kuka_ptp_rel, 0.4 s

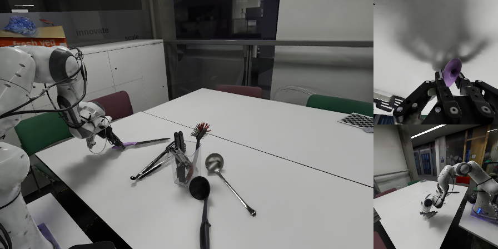R joints 29 44 11 -103 -73 143 119, 563 381 18, 51 -21 -83, 34 94 -2, 27. Camera 28 -656 639, 65 64 -42, 68 -73 -6

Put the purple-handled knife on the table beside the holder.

PTP_REL {A1 0.13, A2 0.27, A3 -0.09, A4 0.32, A5 -0.15, A6 -0.02, A7 0.17}
GRIP(52.3)
